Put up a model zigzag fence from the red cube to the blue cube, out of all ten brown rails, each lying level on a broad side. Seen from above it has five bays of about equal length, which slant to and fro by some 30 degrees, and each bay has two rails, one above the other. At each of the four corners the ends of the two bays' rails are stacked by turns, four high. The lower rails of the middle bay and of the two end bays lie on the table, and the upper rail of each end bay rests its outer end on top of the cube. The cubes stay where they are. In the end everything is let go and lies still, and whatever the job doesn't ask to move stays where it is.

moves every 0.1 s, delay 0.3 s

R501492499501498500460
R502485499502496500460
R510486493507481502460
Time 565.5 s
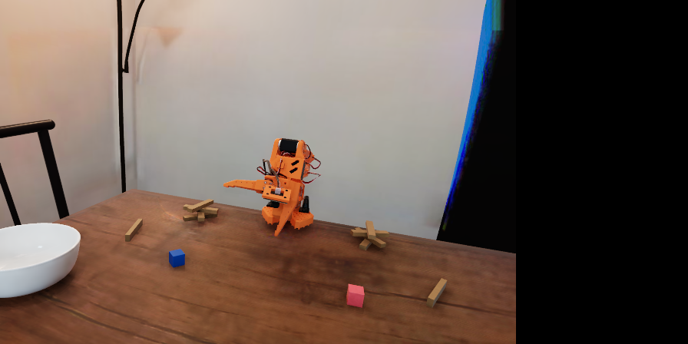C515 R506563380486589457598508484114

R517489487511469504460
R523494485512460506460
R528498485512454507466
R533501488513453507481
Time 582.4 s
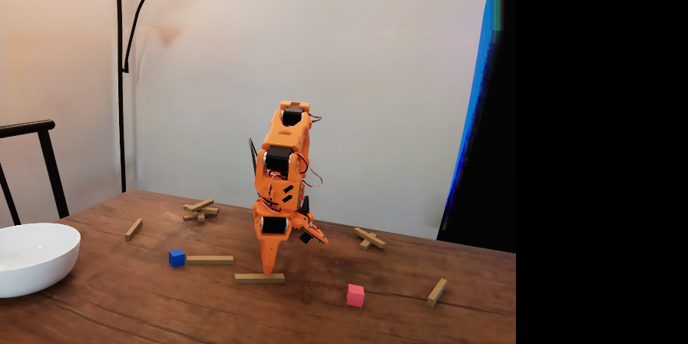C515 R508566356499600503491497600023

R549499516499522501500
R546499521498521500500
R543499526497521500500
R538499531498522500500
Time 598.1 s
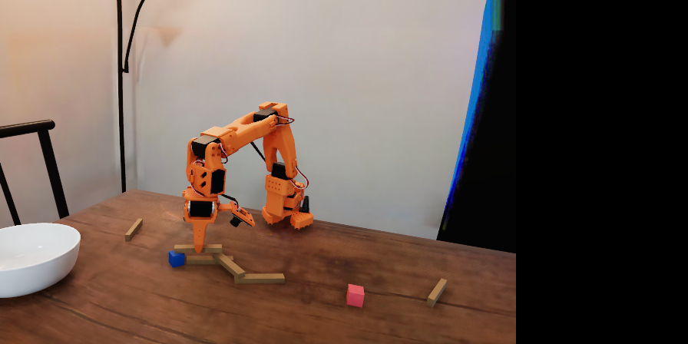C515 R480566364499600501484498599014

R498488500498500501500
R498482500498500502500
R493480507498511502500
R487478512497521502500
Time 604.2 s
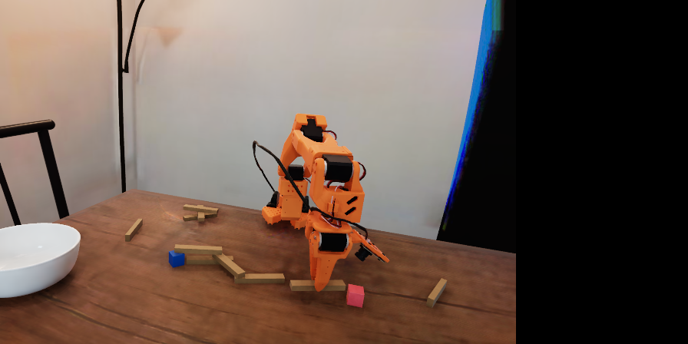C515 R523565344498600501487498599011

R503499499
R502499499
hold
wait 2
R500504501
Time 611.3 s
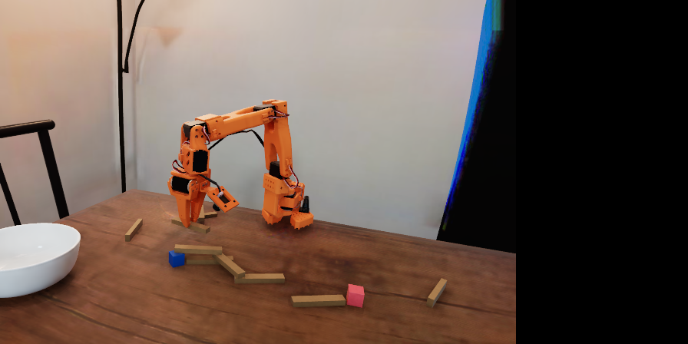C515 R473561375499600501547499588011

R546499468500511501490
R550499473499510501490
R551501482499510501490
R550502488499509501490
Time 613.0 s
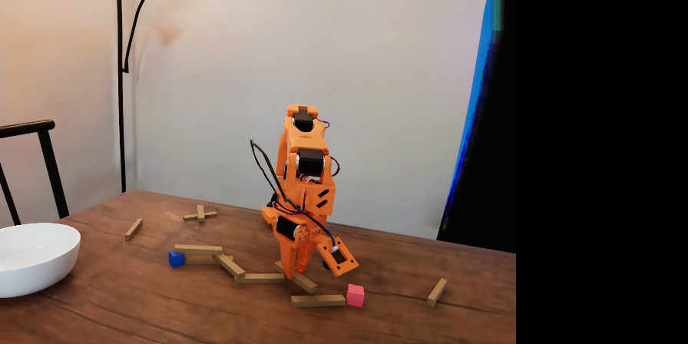C515 R514565350498600501577501564011

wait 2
R500503500500501500490
R500506500
R500507501500501500505
R500506502
R500505501500500500506
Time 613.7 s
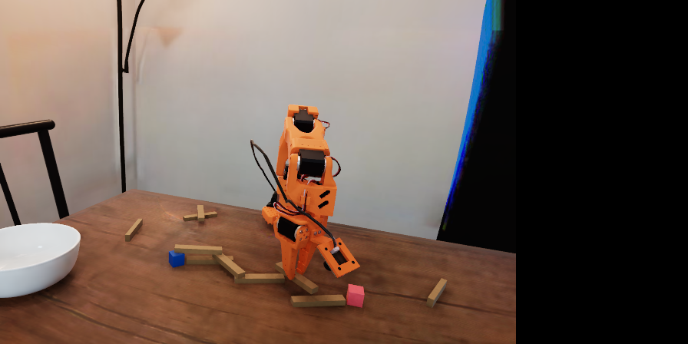C515 R515566350498600500578501563011

R500504501
R500502502501500500514
R500502502
R501499500500500500507
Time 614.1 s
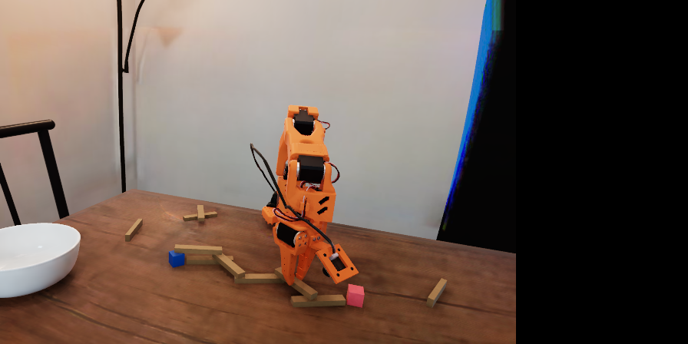C515 R515568350498600500578502562012

R501496500499500500500
R502489500
R502484500498500500500
R489482502498501500500
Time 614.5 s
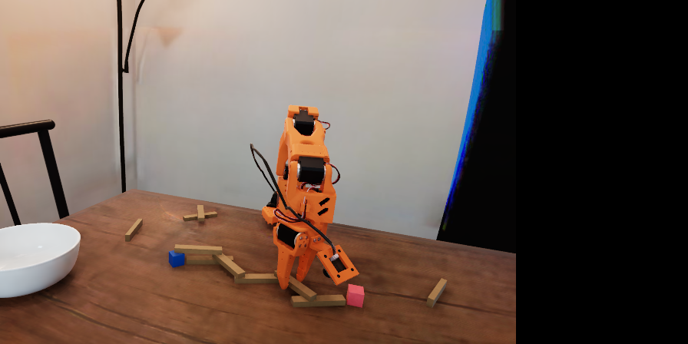C515 R515568350498600500578501562023

R475483504499503500500
R457488511499507500500
R448493517499508500500
R448498527500509500500
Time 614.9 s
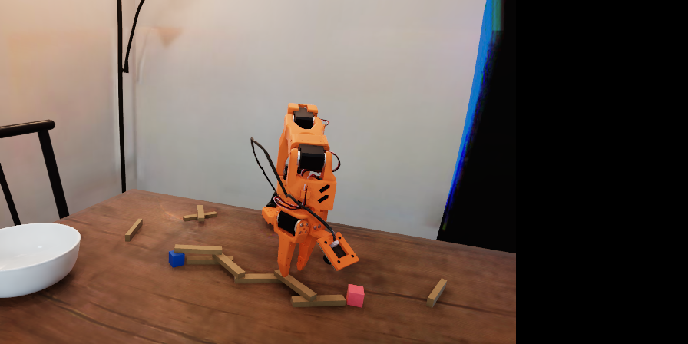C515 R513563352498600501579501562023

R451500533501509499500
R456500538501509499500
R460500542500509500500
R467500546499509500500
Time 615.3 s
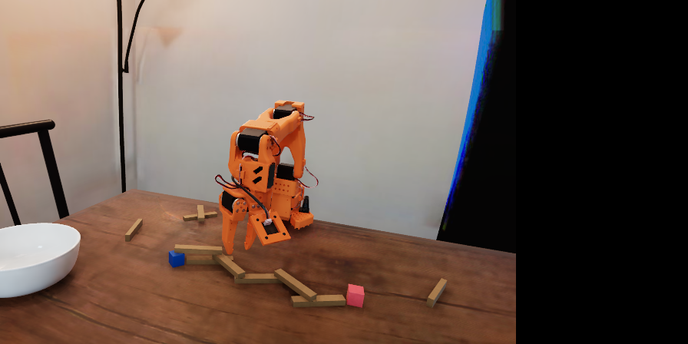C515 R492561360499600501585500553023

R471499550499509500500
R479500553500509500500
R484500555499510500500
R493501554500510500500
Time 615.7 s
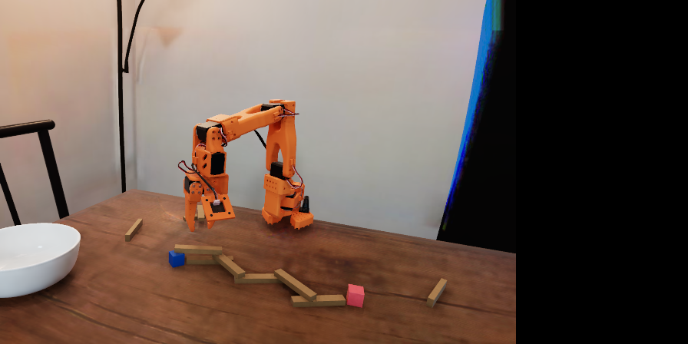C515 R476561378501600502591499542023

R498503552499510500500
R502506539500507500500
R504508528500505501500
R503508515
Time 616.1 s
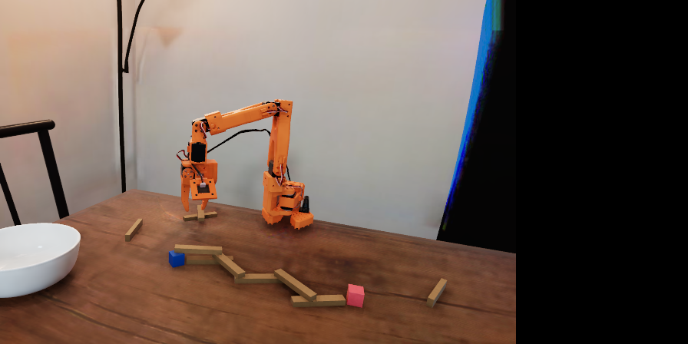C515 R471562401502600501595498530023

R501507506
R501504502
R501501502
R501500502
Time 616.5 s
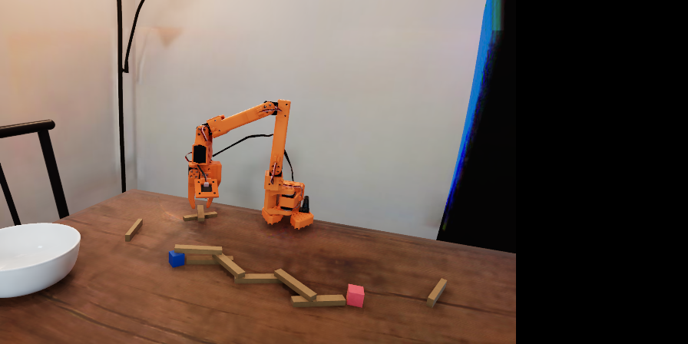C515 R471565410501600501597499525023

R500500502
R500500502
R501500502
hold
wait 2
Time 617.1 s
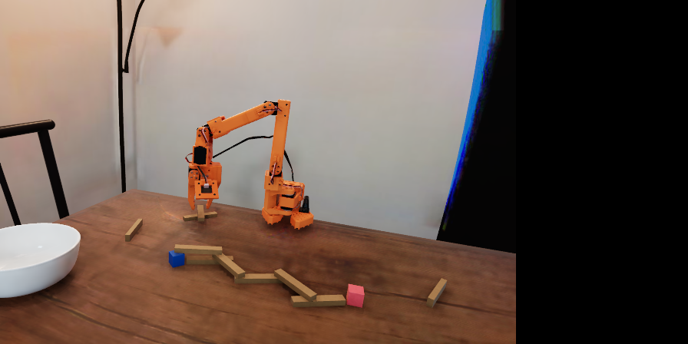C515 R471566410501600501597499524023

hold
R500503501
R500505502500501500500
R501506502
R501507501
R501505500
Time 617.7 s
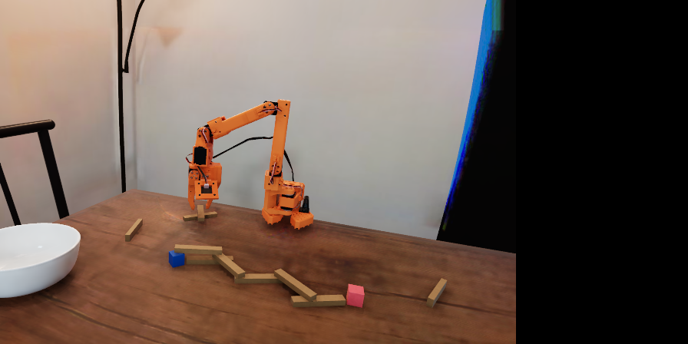C515 R471566411500600501597500524023

R502504500500501499500
R501502500500501499484
R501501500500501499484
R500501500500501500491
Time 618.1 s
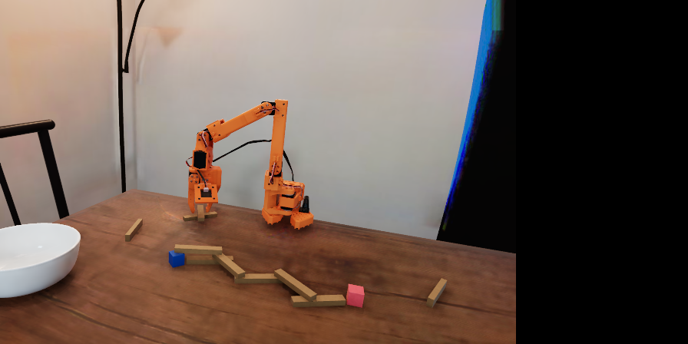C515 R471568411500600501597500523023

hold
R500491498500499499500
R499482497
R490478479500490502490
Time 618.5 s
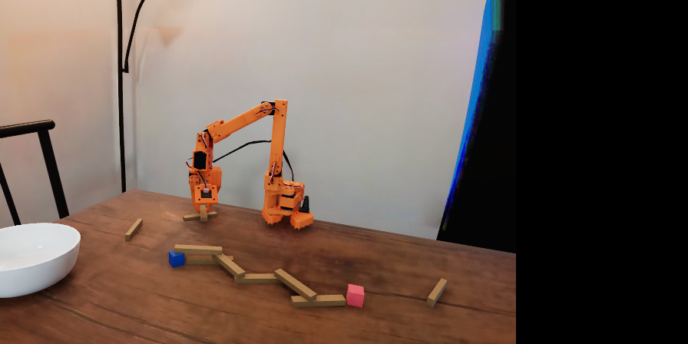C515 R471568411500600501597500523012

R482478461500481504490
R487486447500476503490
R493495439500474501490
R503498436500473501490
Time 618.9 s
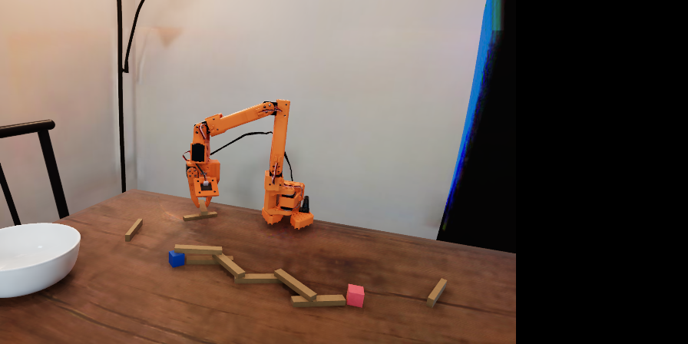C515 R470563406502600501594498533011

R510499436500474501490
R520499439500475501490
R526498441499475501490
R535498447500475501490
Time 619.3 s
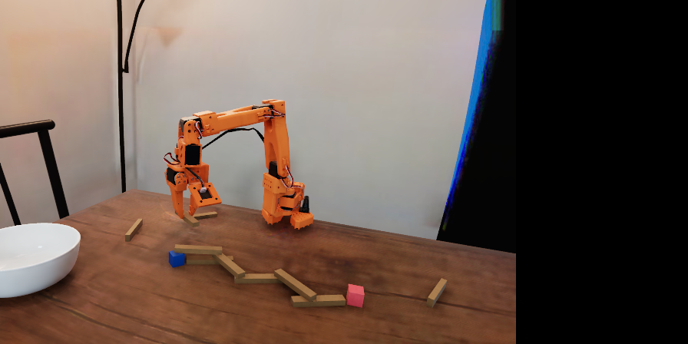C515 R469560380500600501575499566011

R541499451499477501490
R549499459499477501490
R554498465499476501490
R559498475500477500490
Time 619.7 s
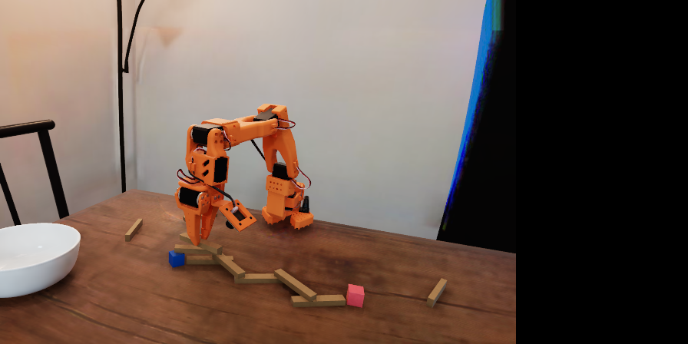C515 R482560357499600501546500589011

R562498483499477500490
R559499492499478500490
R555500497499481500490
R542501501499486500490
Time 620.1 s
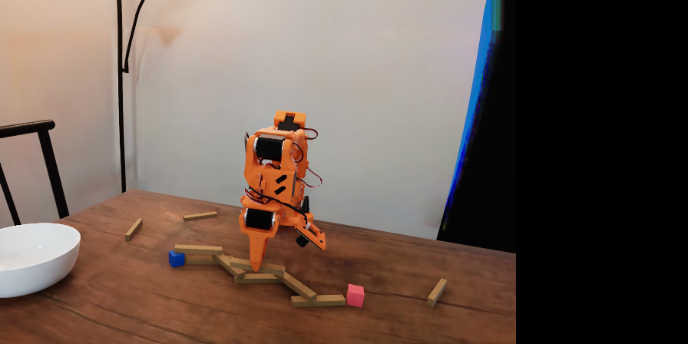C515 R506560344499600500513500599011

R530503503499489500490
R516505502499494500490
R508506501
R504503500
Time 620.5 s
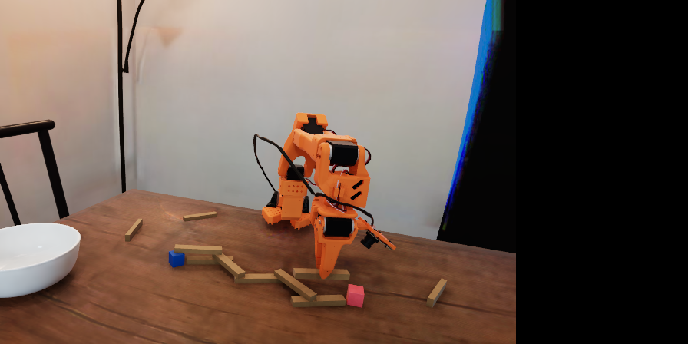C515 R525561344498600500488499599011

R503499500
R503498500
R503499499
R503499500
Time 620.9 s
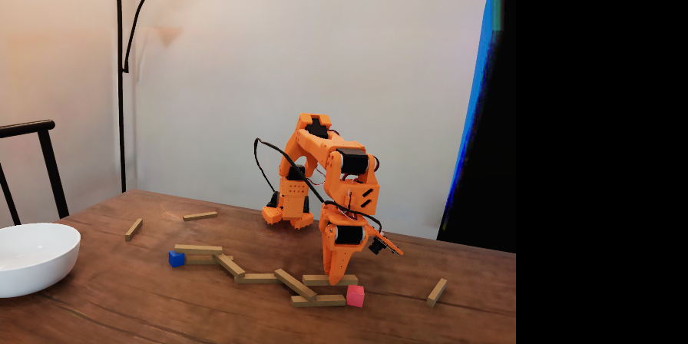C515 R528563344498600500485499599011

R503498500
hold
hold
hold
hold
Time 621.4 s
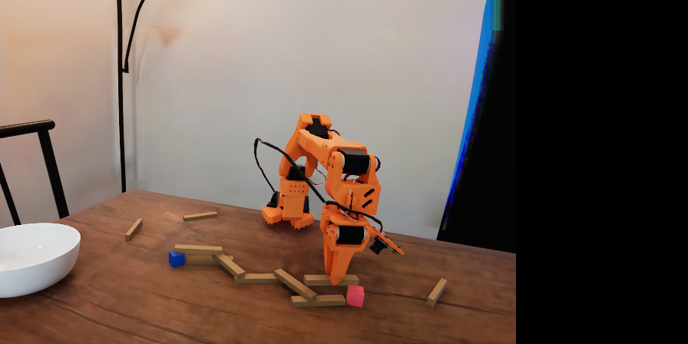C515 R528563344498600500485499599011

R501503500
R502506500
R502507502501500500505
R501507502
R500505501501500500507
R500503501
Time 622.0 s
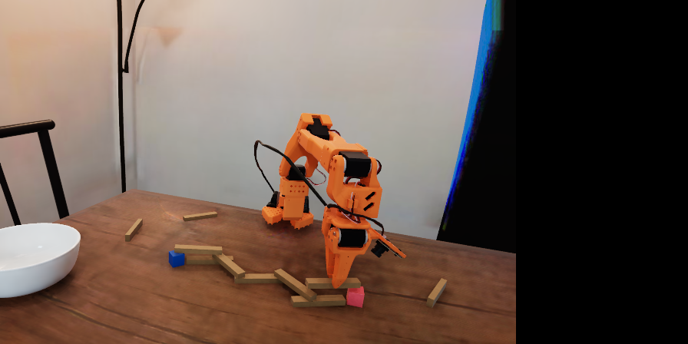C515 R529564344498600500485500599011

R500502500501500500514
R500502501
R500499501500500500507
R500496500
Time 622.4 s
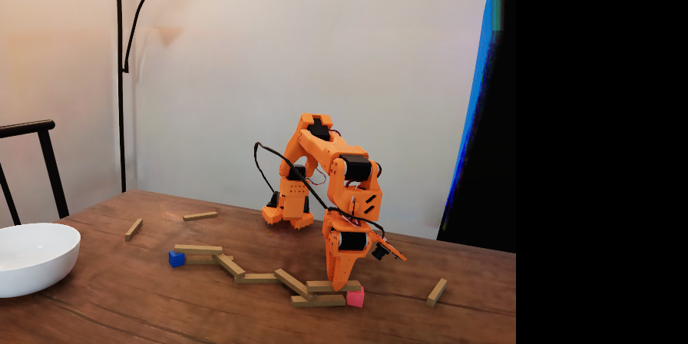C515 R529565344498600499485500599013

R500489501499500500500
R500483502
R486485501499498500500
R471491500499496500500
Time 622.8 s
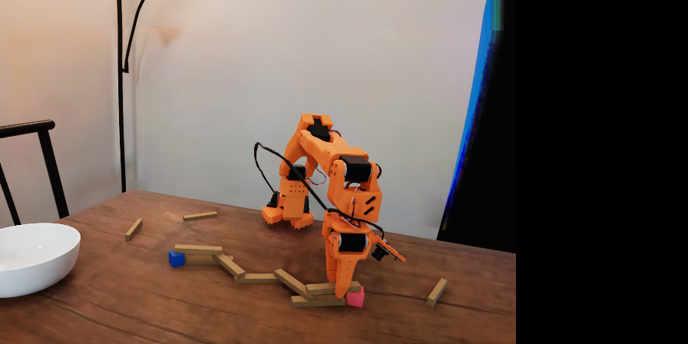C515 R529565344498600499485500599023

R453495504500497500500
R444499511502495500500
R441499518501495500500
R442500522500495500500
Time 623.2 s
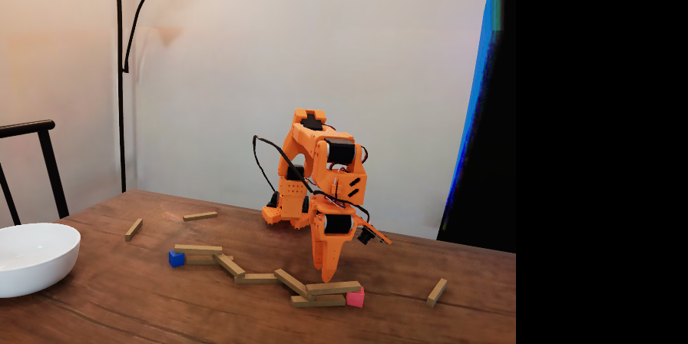C515 R522560345498600498480501598023

R446500530501495499500
R449500536500494499500
R455500542500494499500
R460500547500495499500
